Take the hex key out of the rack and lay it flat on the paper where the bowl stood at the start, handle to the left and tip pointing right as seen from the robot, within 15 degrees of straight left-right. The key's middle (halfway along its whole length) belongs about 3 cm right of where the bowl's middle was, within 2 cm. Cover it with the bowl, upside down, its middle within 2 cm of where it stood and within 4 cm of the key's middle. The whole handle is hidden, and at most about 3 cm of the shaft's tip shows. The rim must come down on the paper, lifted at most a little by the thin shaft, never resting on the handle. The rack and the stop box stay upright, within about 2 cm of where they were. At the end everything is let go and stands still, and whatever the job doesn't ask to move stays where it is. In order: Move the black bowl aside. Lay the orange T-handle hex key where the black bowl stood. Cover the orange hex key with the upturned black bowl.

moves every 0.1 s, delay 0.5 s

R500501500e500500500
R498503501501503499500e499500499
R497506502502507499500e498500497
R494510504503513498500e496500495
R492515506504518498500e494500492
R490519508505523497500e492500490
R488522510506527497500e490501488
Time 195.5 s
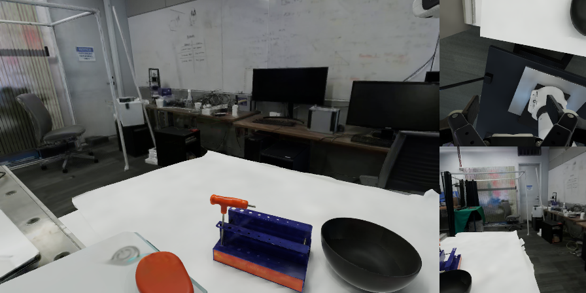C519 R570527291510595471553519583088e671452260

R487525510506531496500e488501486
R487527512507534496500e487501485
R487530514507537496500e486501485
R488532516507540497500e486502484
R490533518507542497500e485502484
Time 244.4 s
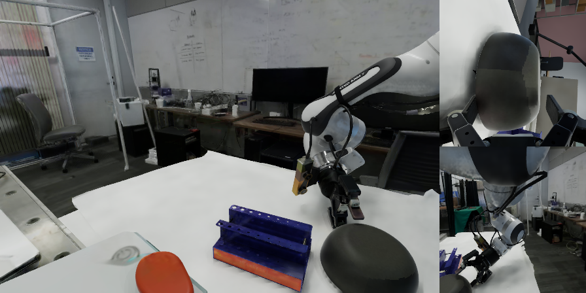C519 R572590355494537407493407463088e635491348

R503468519499498504500
R502459517499498503500
R502453515499498503500
R502451510
R501450505
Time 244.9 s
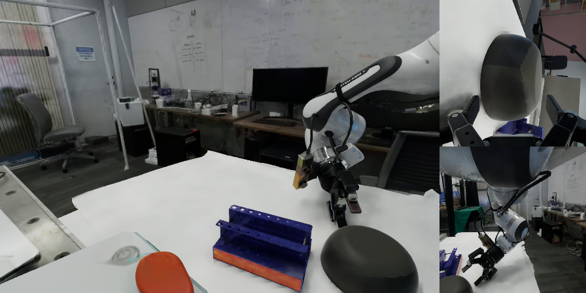C519 R573589362493540409493408460088e635491348

R499461500
R498472497
R498481495498501502500
R498485494497501502500
R498488495497501502500
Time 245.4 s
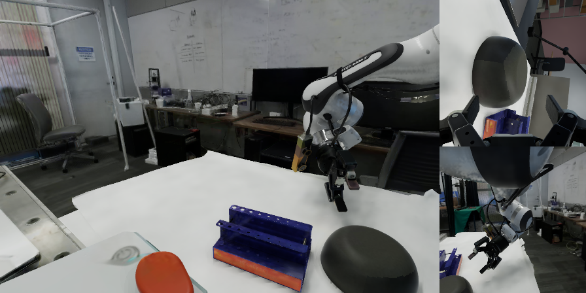C519 R574578368494540409495409460088e635491348

R499491497498501502500
R500494498
R501497498
R501499498
R500500497
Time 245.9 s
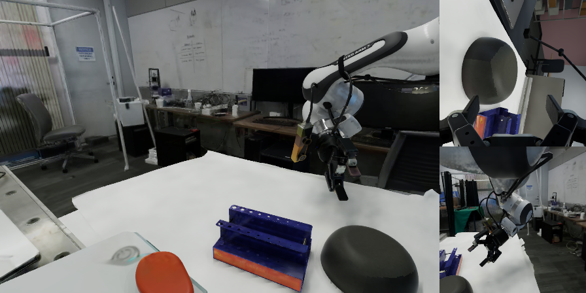C519 R574571369495540409496408460088e635489347

R500501498
hold
hold
hold
hold
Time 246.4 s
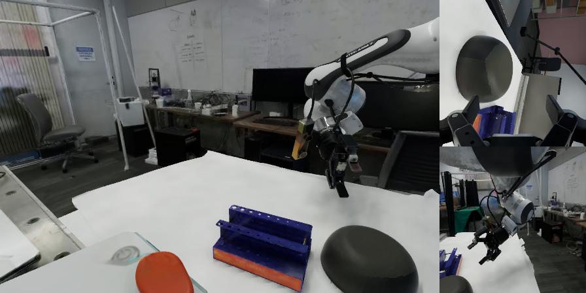C519 R574569369493539408497408461088e636488347

hold
hold
hold
hold
hold
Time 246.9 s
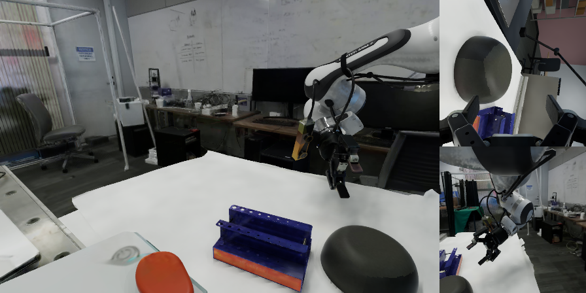C519 R574569368494538408497408462088e636488347

hold
hold
hold
hold
hold
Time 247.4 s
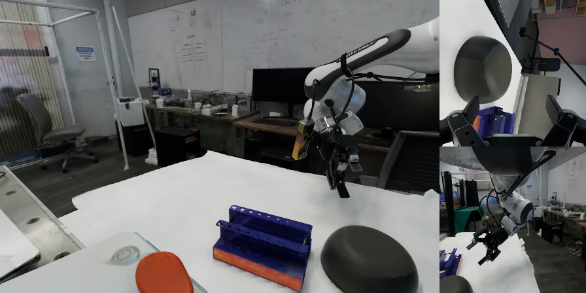C519 R574569368494538408497408462088e636488347

hold
hold
hold
hold
hold
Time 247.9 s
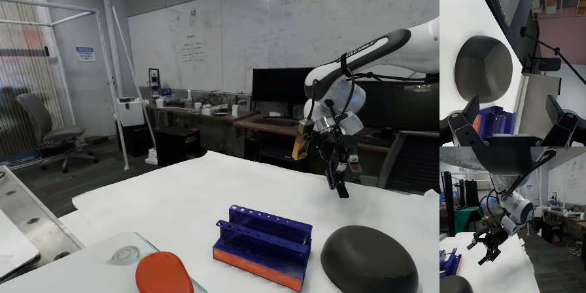C519 R574569368494539408497408461088e636488347

done
